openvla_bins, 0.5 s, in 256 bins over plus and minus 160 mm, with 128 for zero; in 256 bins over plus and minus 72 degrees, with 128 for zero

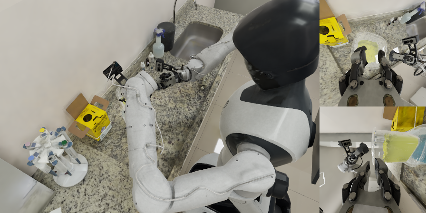R -34 -103 971, -88 33 -34, -6 63 77, 14. L -129 -83 883, -26 -11 96, 72 -68 12, 31. Camera 996, 0 -60 -80

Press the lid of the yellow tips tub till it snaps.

143 118 128 130 145 139 29 129 126 156 128 128 128 65
